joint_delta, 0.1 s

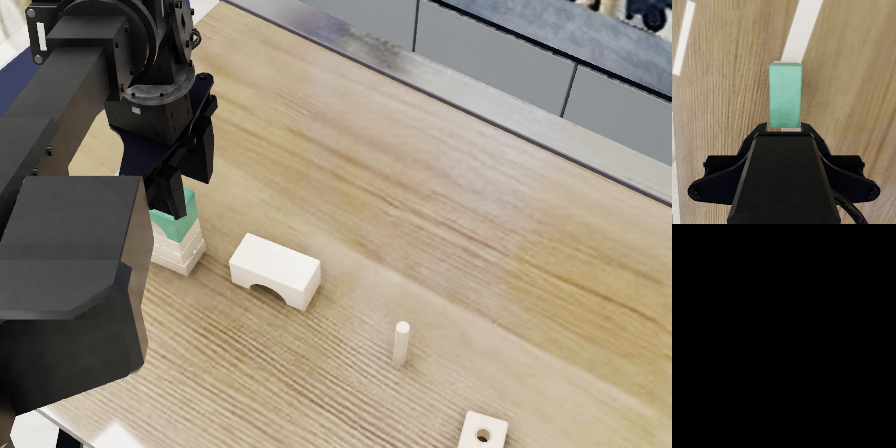R joints 31 11 13 1 66 -66, 278 166 96, -2 0 -100, 99 12 -2, 29. Camera 5 -121 584, 50 30 -81, 52 -86 0

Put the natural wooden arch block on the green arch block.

R420480538500478428512
